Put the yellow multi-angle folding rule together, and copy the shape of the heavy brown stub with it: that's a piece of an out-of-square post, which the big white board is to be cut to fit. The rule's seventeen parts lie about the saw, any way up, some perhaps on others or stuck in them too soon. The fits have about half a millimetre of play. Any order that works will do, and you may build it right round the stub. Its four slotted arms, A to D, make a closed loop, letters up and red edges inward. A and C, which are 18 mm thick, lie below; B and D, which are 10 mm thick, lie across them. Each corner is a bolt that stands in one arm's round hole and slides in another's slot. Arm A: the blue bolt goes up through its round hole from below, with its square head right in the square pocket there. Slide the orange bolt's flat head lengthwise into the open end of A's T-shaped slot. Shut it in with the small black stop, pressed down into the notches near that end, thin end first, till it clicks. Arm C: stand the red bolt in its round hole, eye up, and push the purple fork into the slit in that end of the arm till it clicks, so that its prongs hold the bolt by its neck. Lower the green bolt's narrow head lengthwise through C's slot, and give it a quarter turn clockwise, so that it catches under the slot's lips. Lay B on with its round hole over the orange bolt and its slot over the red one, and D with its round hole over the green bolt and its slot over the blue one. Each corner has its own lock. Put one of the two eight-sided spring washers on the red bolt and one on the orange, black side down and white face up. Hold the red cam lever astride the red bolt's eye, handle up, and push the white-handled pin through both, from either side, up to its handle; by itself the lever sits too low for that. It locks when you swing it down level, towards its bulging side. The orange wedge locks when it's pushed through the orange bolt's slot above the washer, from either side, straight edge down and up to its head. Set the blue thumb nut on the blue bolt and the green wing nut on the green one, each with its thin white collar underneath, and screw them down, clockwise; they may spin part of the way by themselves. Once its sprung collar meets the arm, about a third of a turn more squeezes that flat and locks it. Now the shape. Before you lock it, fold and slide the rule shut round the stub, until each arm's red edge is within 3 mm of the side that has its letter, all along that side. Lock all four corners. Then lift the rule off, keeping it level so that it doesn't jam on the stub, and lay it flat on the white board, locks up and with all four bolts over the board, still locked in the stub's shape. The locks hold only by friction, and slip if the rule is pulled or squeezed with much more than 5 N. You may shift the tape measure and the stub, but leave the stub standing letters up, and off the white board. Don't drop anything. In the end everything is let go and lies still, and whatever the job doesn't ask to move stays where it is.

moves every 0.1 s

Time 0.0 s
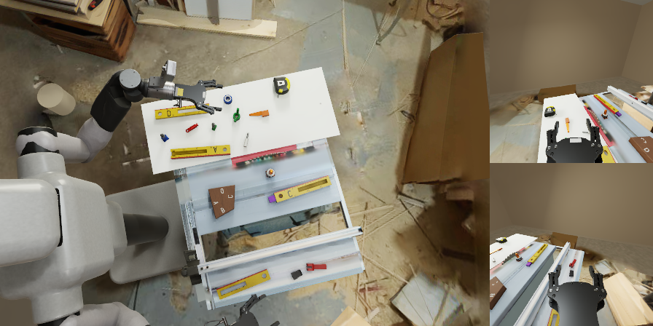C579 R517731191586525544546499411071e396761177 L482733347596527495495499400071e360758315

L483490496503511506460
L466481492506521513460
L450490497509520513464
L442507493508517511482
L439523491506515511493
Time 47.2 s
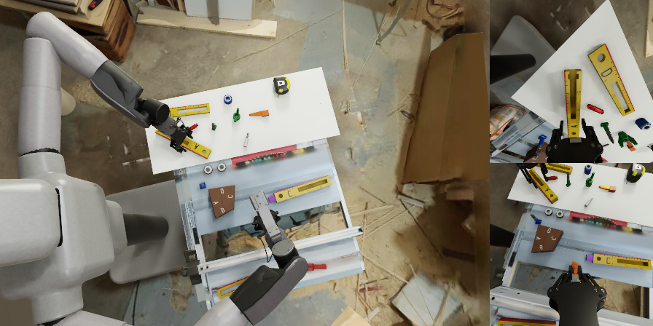C579 R512762259481587546593500538014e466685178 L447776321523597488547500588047e373683370

L497472504500500501500
L501487502e498492499
L505507500e508490499
L501510501
L500504502
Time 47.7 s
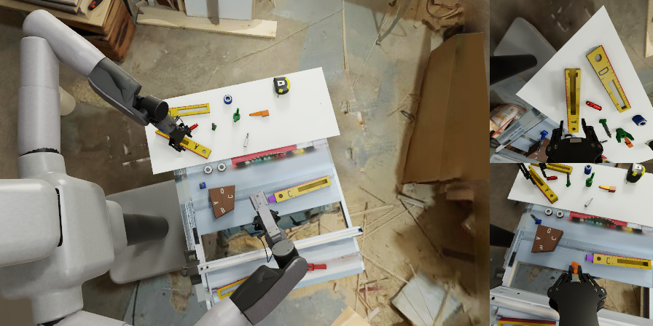C579 R512762259481587546593500538014e466685178 L447773321523597487547501588047e372681370

L500501502
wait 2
L501505502
L501510503
L500513502
L500513501
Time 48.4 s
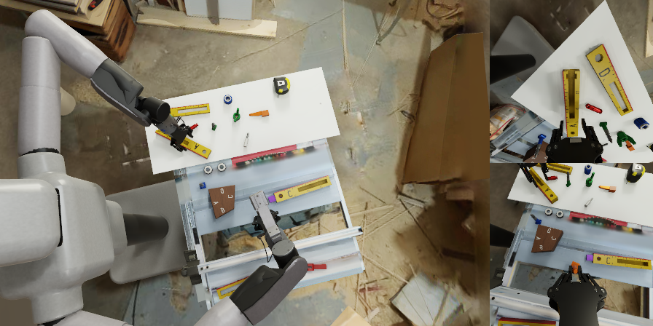C579 R512762259481587546593500538014e466685178 L448777322523597488547500589047e374681370

L500511500
L500509500
L501508501
L501507501
L500508501
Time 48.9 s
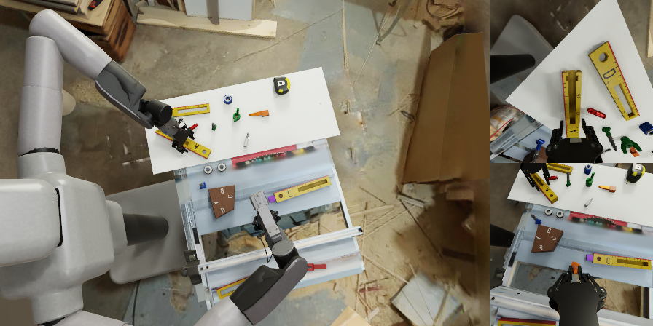C579 R512762259481587546593500538014e466685178 L448781322523597487547500588047e376681370

L500507501
L500504501e505496499
hold
L501500502
L501500502
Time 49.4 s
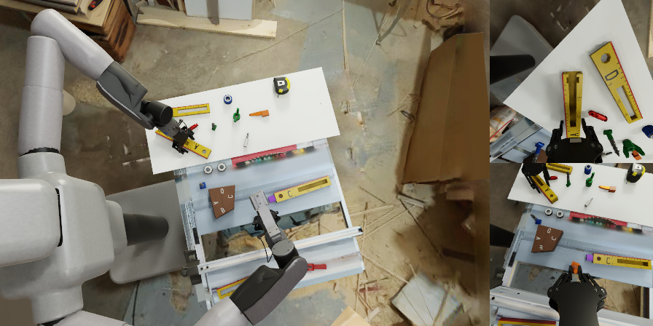C579 R512762259481587546593500538014e466685178 L448783322522597488547501588047e378680370

hold
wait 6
L500500500500499500460
L500500500500499500460
L500500500500500500465
L500500499500500500465
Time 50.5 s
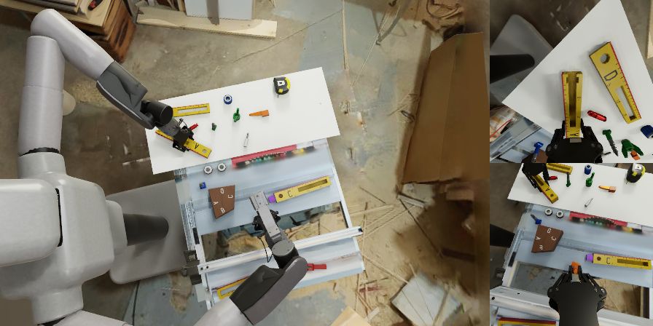C579 R512762259481587546593500538014e466685178 L448783322523597488546500589036e378680370

L500500499500500500465
hold
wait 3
L500496500
L500492500
L501489499
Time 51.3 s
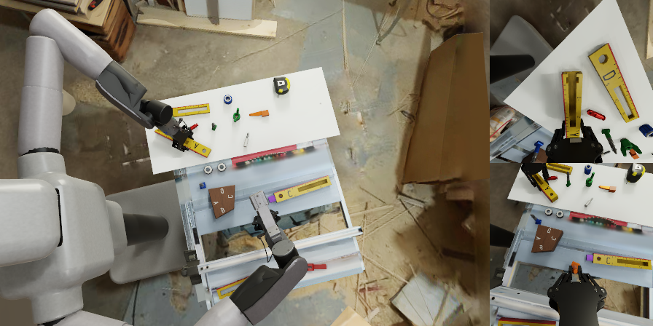C579 R512762259481587546593500538014e466685178 L448782322522597488546500589036e377680370

L501489499
L511477498500487500490
L520465497500475500490
L537471496502471498490
L547484494502470498490
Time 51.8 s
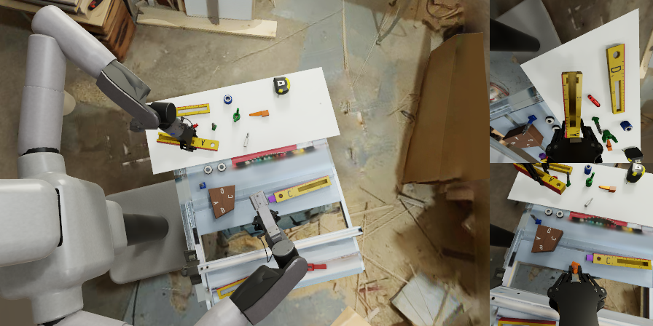C579 R512762259481587546593500538014e466685178 L458770320525597496511501599036e383676368

L540508497502470500490
L530526498502470500490
L512528499501483501490e524523497
L502522496499497501490
L499511500
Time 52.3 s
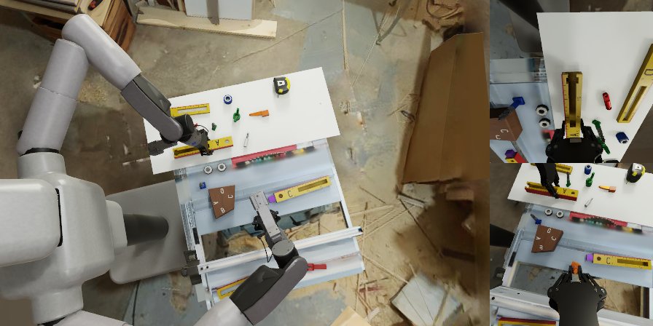C579 R512762259481587546593500538014e466685178 L468779319525597506479499598036e399677364

L500503500
hold
hold
L501502501
L502505501
L501506501501499499490
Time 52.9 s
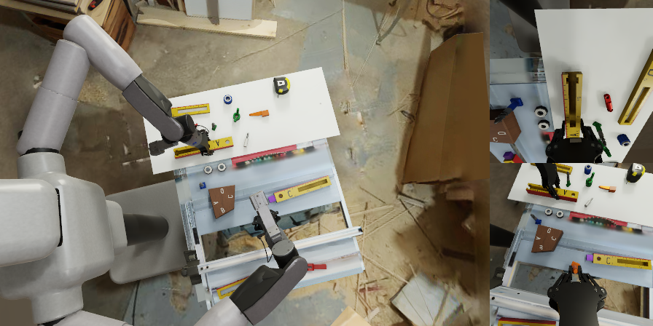C579 R512762259481587546593500538014e466685178 L468781319525597506479500598036e400678364

L500506500
L499506499
L500503499
hold
hold
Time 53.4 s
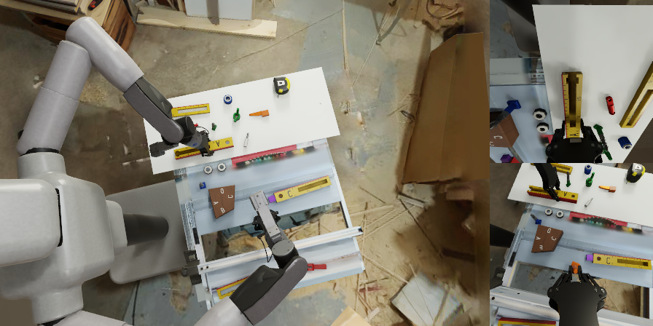C579 R512762259481587546593500538014e466685178 L468783319525597506479499598036e400680364

hold
L500500500500500500514
L500500500500500500512
L500500500500500500511
hold
hold
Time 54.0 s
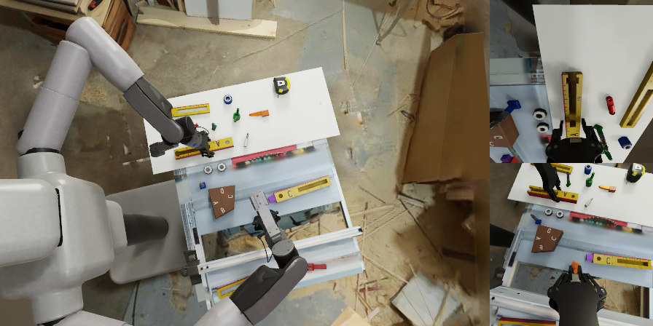C579 R512762259481587546593500538014e466685178 L468783319525596506479499598047e400680364

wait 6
L500497500
L499493500
L499490500
L499488499
L499487498
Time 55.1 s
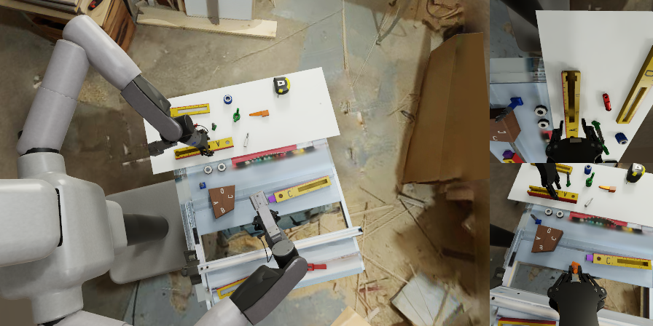C579 R512762259481587546593500538014e466685178 L468779320525597507478499598047e398679365

L498487497
L493479496
L488471496498500500500
L494487497e488502504
L501507499
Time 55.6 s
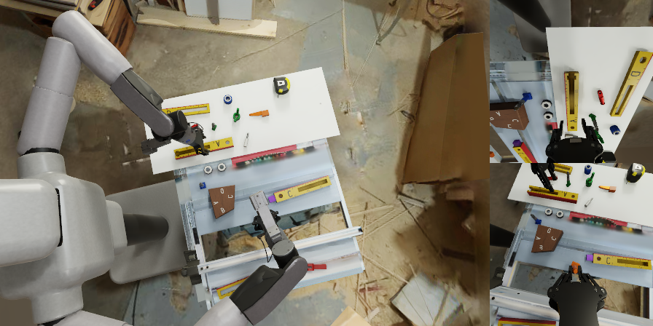C579 R512762259481587546593500538014e466685178 L465772319526596505478500598047e393677366

L499512499
L499505499
hold
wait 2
L500506500
L500511501501500501500
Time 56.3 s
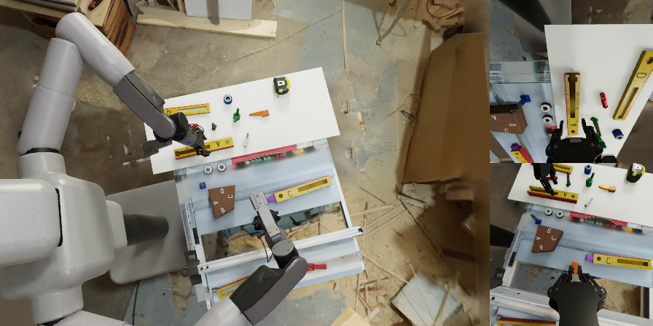C579 R512762259481587546593500538014e466685178 L465775318525597505478500598047e395679366

L500513501
L501512500
L500511500
L500509500
L500508500
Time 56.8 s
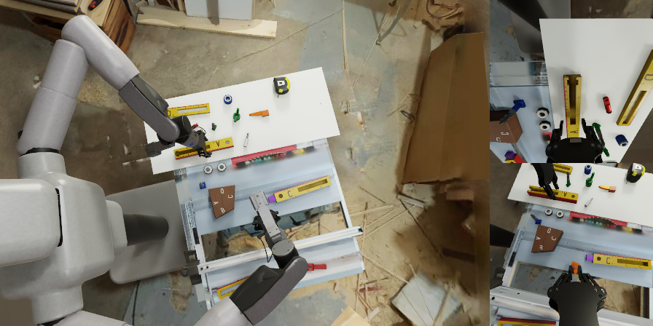C579 R512762259481587546593500538014e466685178 L466780319525597506478499598047e397680365

L500507500
L500508500
L500507500
L499504500
hold
